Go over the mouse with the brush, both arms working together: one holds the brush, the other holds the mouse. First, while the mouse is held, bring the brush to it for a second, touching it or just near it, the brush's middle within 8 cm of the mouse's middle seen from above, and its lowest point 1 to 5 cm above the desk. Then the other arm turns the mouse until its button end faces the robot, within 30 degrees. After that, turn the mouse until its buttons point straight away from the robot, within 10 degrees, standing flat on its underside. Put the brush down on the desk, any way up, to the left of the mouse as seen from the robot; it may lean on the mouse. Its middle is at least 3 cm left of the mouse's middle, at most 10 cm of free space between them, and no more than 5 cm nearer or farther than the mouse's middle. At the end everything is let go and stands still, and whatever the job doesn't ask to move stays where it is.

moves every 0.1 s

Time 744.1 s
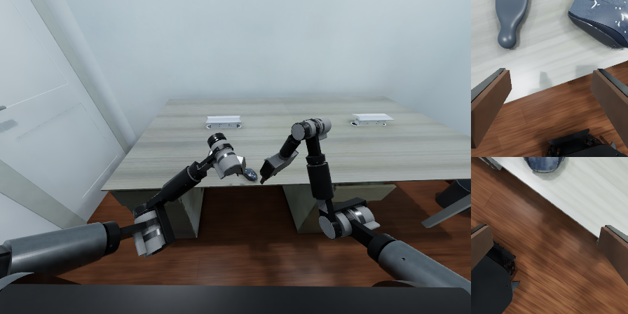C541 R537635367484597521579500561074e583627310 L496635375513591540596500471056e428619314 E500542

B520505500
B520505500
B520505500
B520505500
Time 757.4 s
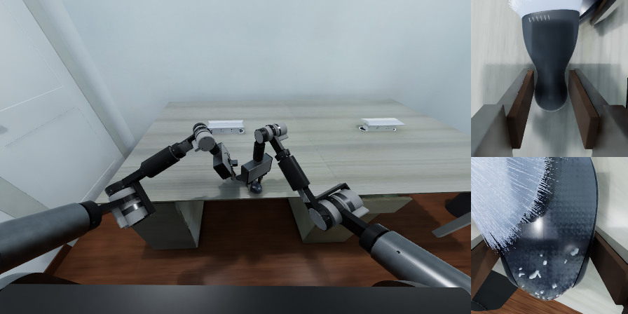C541 R524654369500600500581500559054e573617313 L499643375541591504510500401024e403607328 E500542

R500498500 L472501490
R500497500 L470501486
R500497500500498500500 L474501484
R500498500500495500500 L479500483
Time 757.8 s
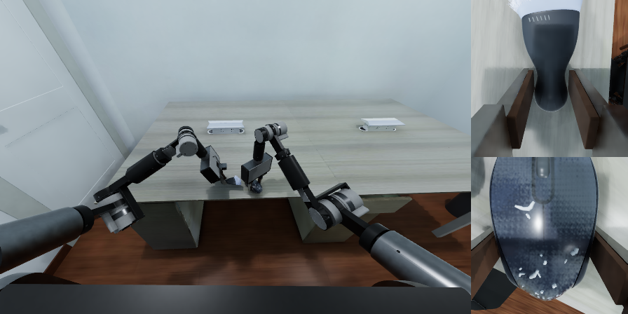C541 R524653369500600500579500561054e573617314 L487643369542591504511500401024e393613326 E500542

R500499500500486500500 L487500487e492515491
R500499500500478500500 L493500490e499514491
R501499500500471500500 L499500494
R501499501500465500500 L500500498
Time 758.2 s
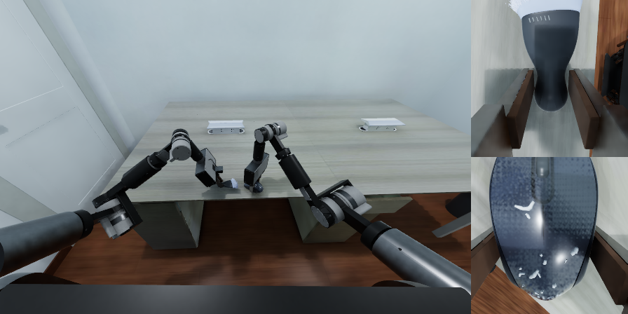C541 R524653369500600499550500587054e576616316 L484643365542591504510500401024e391617324 E500542

R500499501500460500500
R500499501500456500500
R501499501501453500500
R501499500501452500500
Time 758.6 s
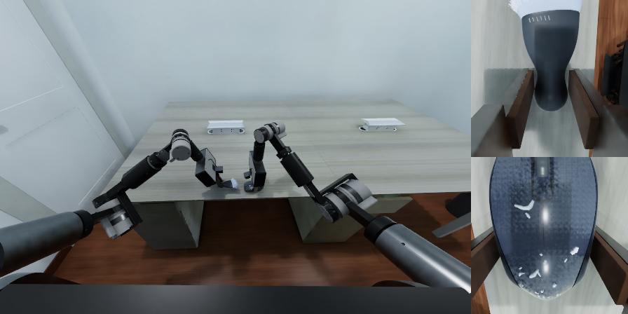C541 R523653369500600500481500598054e580614319 L484643365542591504510500401024e391617323 E500542

R501499500500452500500 Le503505497
R501499501500452500500 Le504505496
R501499501500455500500e503498502
R501499501500457500500e501500500
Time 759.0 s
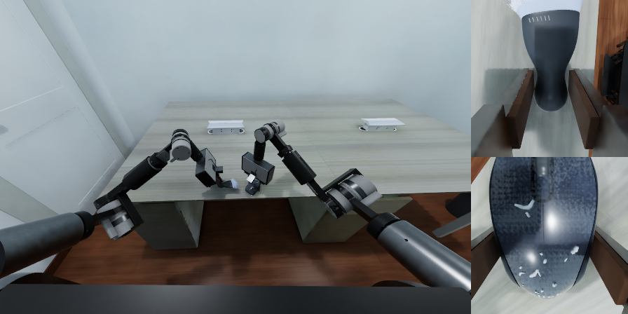C541 R524653369500600500420500560054e584612321 L484643365542591504511500401024e392618323 E500542

R499500499500462500500
R500499500501468500500
R500499501501475500500
R501499501500481500500
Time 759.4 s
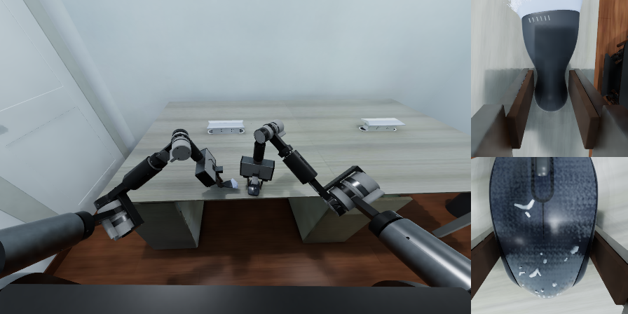C541 R524653369500600500402499519054e585612322 L484643365542591504511500401024e392618323 E500542

R501499500500490500500e494503496
Re491506493
R498499498
hold
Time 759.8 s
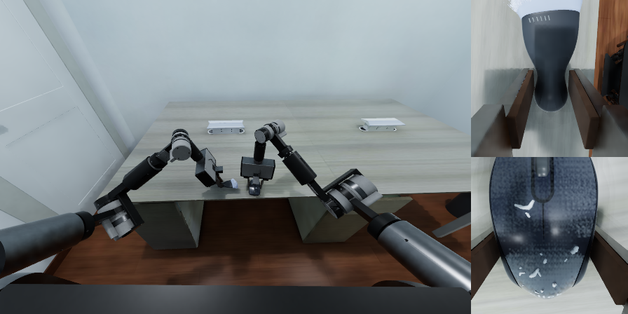C541 R524653369500600501401500514054e584613321 L484643365542591504511500401024e393618323 E500542

hold
hold
R500500500500503500500
R500500500500507499500
R500499500500514500500
